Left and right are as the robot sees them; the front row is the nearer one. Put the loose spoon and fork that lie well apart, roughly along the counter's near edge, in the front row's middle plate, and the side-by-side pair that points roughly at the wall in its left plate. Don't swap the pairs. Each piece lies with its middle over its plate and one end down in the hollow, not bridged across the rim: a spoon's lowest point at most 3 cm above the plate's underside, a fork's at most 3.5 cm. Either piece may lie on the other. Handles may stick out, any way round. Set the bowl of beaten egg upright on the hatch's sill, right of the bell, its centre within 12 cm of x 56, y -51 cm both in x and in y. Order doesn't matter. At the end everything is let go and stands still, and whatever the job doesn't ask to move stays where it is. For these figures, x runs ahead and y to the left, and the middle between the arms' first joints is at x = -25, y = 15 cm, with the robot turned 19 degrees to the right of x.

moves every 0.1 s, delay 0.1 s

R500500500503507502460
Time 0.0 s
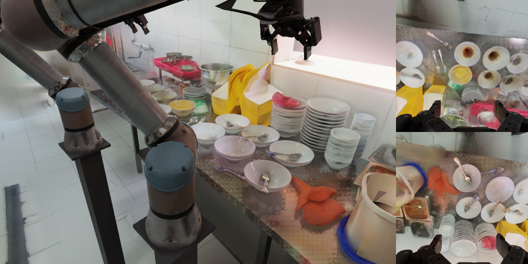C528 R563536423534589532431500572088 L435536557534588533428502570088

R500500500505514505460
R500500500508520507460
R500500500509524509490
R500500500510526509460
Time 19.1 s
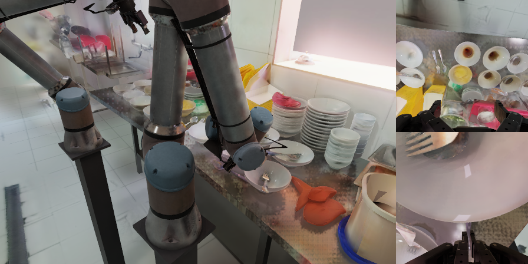C528 R529647448478589540437519424006 L435536557534588533428502570088

R465467510
R464464510
R479459514499504500494
R495454518498508499494
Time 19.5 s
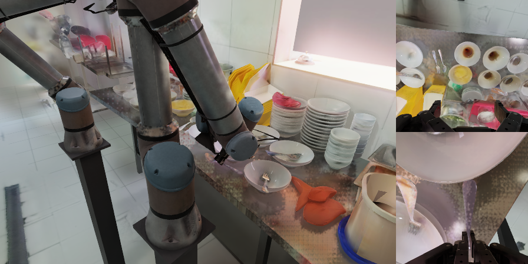C528 R521639450478589540437519424006 L435536557534588533428502570088

R516449528496515499494
R533445535494520498494
R530457530495517498494
R523469522496513498494
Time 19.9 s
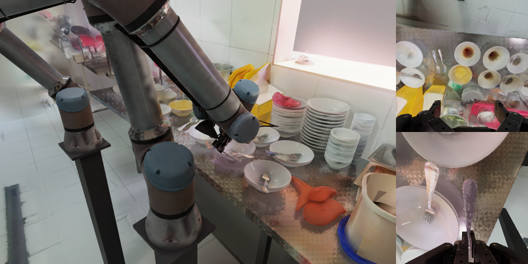C528 R523628456483590539430517431006 L435536557534588533428502570088

R513482513498508499494
R507490507499504499494
R504495503
R502497501
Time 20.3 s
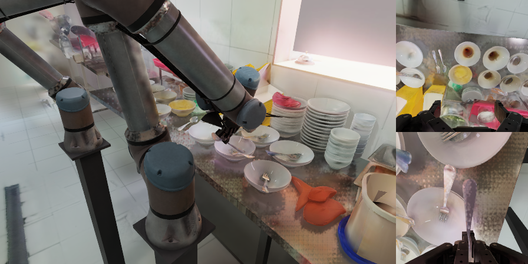C528 R527622460487591538424516437006 L435536557534588533428502570088

R502499501
hold
hold
hold
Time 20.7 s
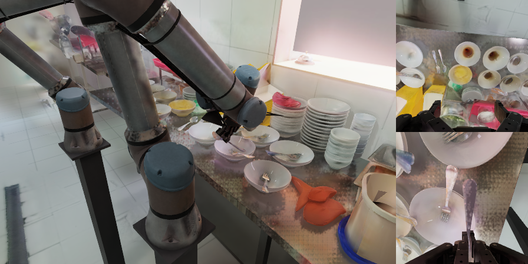C528 R527622461488592538424516437006 L435536557534588533428502570088

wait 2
R500503499498502501494
R501504499496506502494
R502507499493510503494
R503509500491514503494
R505511500489518503494
R506513501487521502494
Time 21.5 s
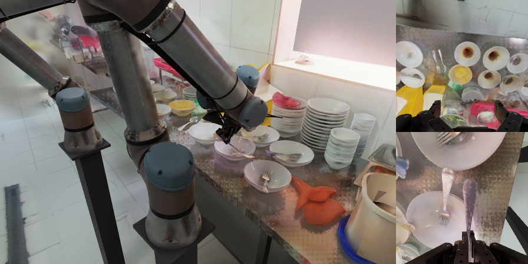C528 R528624460488593535419511442006 L435536557534588533428502570088

R508514501485525502494
R509515502484528501494
R510515503484530499494
R511516505484532498494
